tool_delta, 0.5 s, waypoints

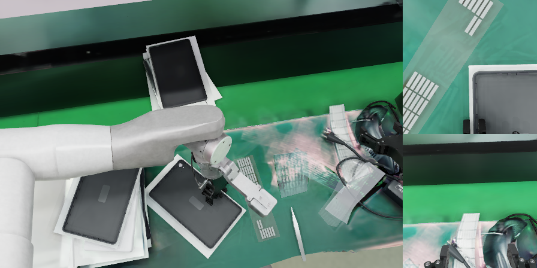R 393 699 297, -12 57 81, 99 0 15, 70. L 48 838 197, 17 98 -14, -63 0 -77, 10. Camera 852, 0 92 38, 100 0 0

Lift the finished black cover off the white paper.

L498500500500499500490
